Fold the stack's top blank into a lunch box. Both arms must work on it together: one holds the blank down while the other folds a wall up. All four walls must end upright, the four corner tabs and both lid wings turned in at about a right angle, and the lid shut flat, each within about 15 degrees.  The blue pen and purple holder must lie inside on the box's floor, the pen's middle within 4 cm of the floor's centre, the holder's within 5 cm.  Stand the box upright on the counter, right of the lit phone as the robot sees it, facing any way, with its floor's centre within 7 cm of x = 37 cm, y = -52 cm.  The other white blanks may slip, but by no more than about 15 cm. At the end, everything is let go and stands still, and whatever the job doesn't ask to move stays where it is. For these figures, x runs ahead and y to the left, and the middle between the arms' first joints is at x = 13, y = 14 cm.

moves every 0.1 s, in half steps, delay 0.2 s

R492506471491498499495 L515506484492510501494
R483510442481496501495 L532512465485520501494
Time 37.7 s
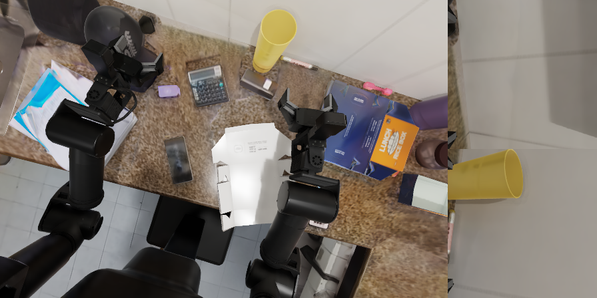C589 R557634295513525596599501487107e529636161 L446638328539527588591502459107e397637201

R484508444483496500500 L529506468488520502495e457490518
R486506445485496499493e539492460 L529506468488520502493e453486524
R481512437480496499494e544490456 L532510465484524504494
R488510443482496496495 L531508469486520503500
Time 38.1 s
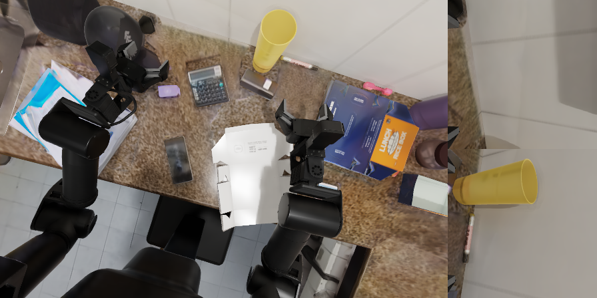C589 R554636287511534594599500489102e530636157 L451639323548534581587498450101e393636202

R484508444483496500493 L529506470488520502493
R485508435481496501494 L536508464485524501494
R486506443485496499500 L529506470488520502500
R486506443482496498494e518492480 L529506470488520502493e481486528
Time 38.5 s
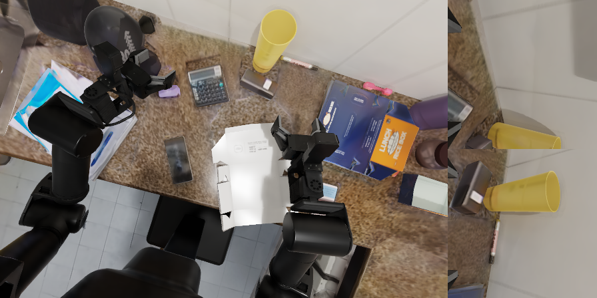C589 R550639274507548588600499492094e536635150 L458642315560544567577493436092e388634207

R483512436478494499495e519492482 L535508462484522502494e480484533
R491504446484496497500 L526508471486520503500
R486506445485498499493 L528508473488520502493
R481510437481496501494 L534512464484522504494
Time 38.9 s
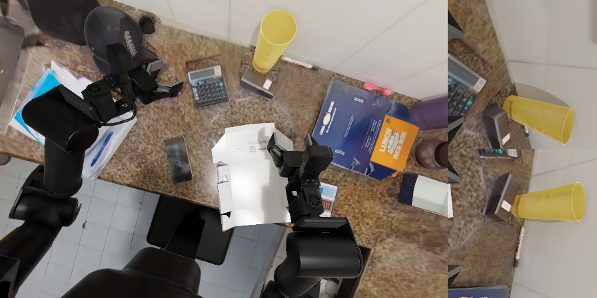C589 R546641262505559580600498496087e538634146 L464644308569550552566486427085e385631212

R486506445483496500495e553478481 L531510467486520503500
R495508444482498498493e575466479 L529506470488520502493
R497512433478498497494e586456473 L532510465485522501494
R497510435478498497500e571460474 L529508470487520500500
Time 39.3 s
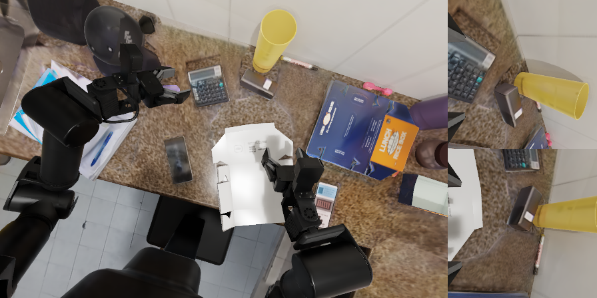C589 R541643251501568573600498500080e542632143 L470646301574556537555479419078e384629218

R493514428476496498494e559464476 L529510470486520503493
R491516424476496498494 L533512462484524504494
R492514443480498499500 L529508470488520502500
R488516445481498501493e565440463 L528508471486520503493
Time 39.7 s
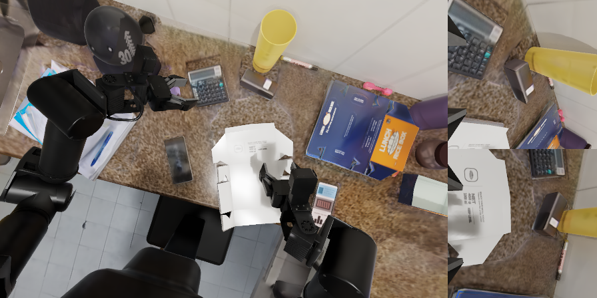C589 R539645238500578563600498503073e555624139 L477648293578559519543470415070e385626224

R482518434478494499494e572424459 L533510462484524502494
R485516435480492497500 L529508470488520502500
R484514438480494499494 L528510471486518503493
R482514440481496501494e542440480 L531510467486520503494
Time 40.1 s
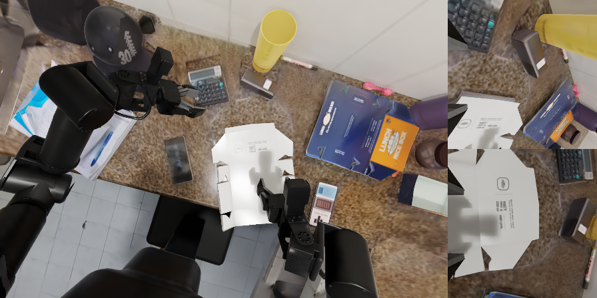C589 R536647227499585552600498505066e566614133 L483650286579561500530462412062e387623230

R484514444483496500500e543440482 L529508470488520502500e509474537
R491510463489496498500 L518502485494512500500e501480527
R491506469489496500494 L511504494494508502494
R490506472489498500495 L512506487494508502494
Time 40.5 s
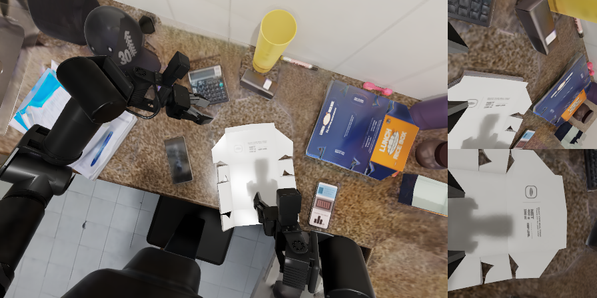C589 R533650216498591542600499507060e573604129 L489652280578561484518454413056e389620236

R492506471491498499500 L515504484494510500500
R491504476494498500500 L512504485494508500500
R495502481494498500500e514476497 L512502491496506501500
R496502484e517474500 L512502491496506501500
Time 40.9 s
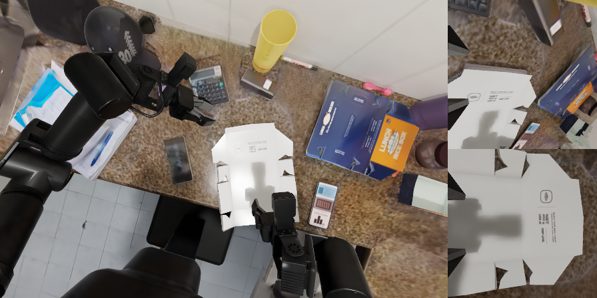C589 R531651211497593536600500509056e575600129 L490653277576561477514450414051e391618239

R496504484496498499500 L509502490496506501500e501486515
R494504483496498499500 L507504491496506501500e498486513
R494502485496498499500 L505504496
R496502489 L504502499500502500500
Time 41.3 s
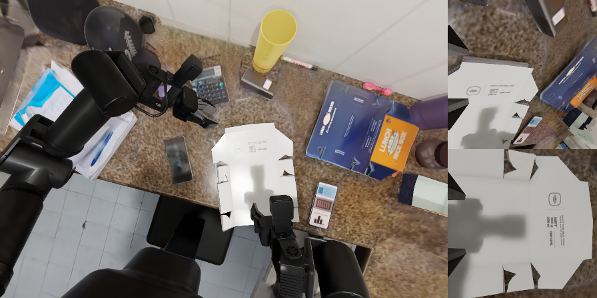C589 R531651208497594533600500510056e577597128 L493653275575560472510447416051e392616241

R499500496
Re506492504
hold
hold
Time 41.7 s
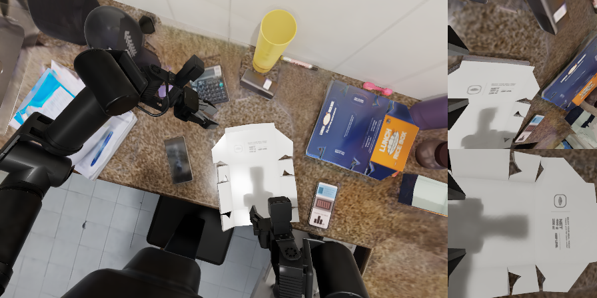C589 R530652206497595531599500510056e577596128 L493653275574560471509447416051e392615242

hold
hold
R497524510 L525514493
R497548520 L550530486
R494548519501502502500 L553528481
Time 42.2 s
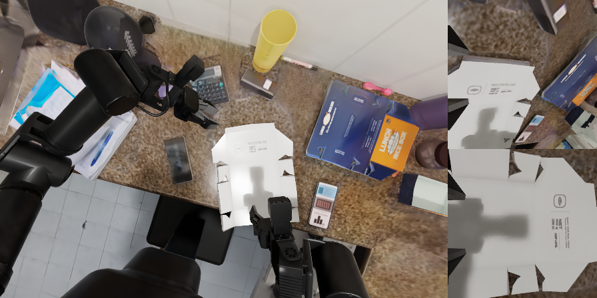C589 R530652206497595531599500510056e577596128 L494654275574560471510447415051e393616242

R495548521 L551528483498502501500
R494554524503500501500 L557534486
R495546521 L551528483
R493550522 L543528484
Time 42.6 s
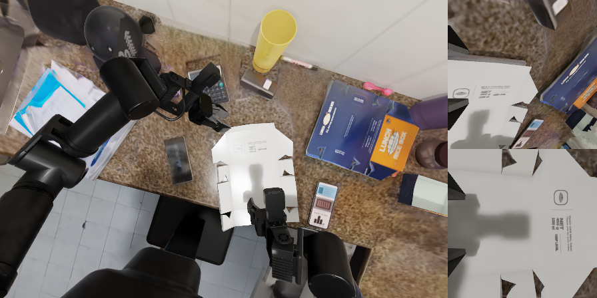C589 R530662211497595532599499510056e574603130 L504660272574561471510447416051e401618241

R495560527503502501500 L540534487
R494546519 L529526487499502498500
R494534507 L516530490e510498503
R498534505 L504542494e503498501
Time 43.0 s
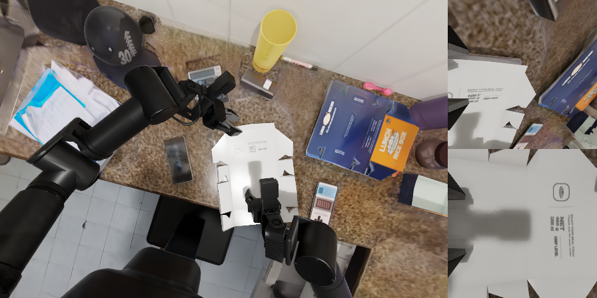C589 R529673215497594534600500510056e569610131 L512666270574560470509447415051e408619240

R497526503e499502504 L499536479
R499516503e504498505 L500518466
R503508501 L503490461
R503504501 L500472466
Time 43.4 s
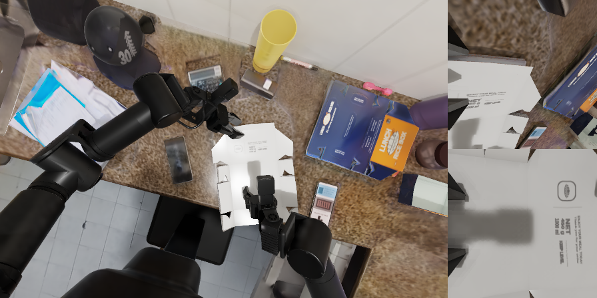C589 R528678216497594534600500510056e567612132 L514671267574560470508448415051e408620239

L500450472500500500489
L499442473498500501489
L500440470499500498475
L500444470499500498480
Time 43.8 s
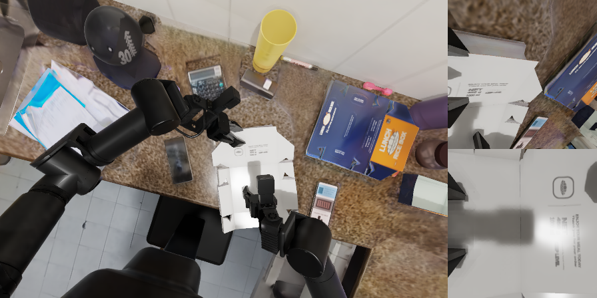C589 R528679217497594534600500510056e568612132 L514665260573561470509447415044e407622237

L501458468499500498471e491498503
L503470473499500498481e489496506
L498490488501500502484
L499496496501500502495
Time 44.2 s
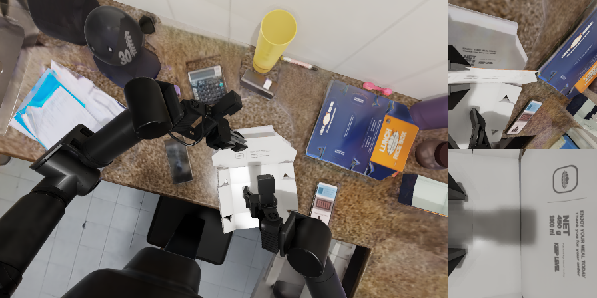C589 R528679217497594534600500510056e568612132 L515656254574560469508446416011e406622236

L497500503
L497500503
L497502503
R507478485 L498502505
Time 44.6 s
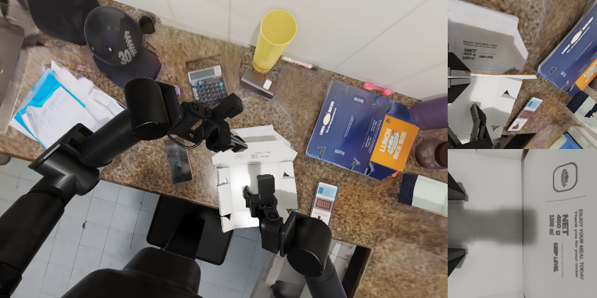C589 R528679217497594534600500509056e568611132 L515654252574560469508447416003e406622237

R514454469 L498502505
R515442460 L508492504501500497498
R510444458 L516482503502500493498e495488515
R490460450508500499500 L529482504502500489498e495486517
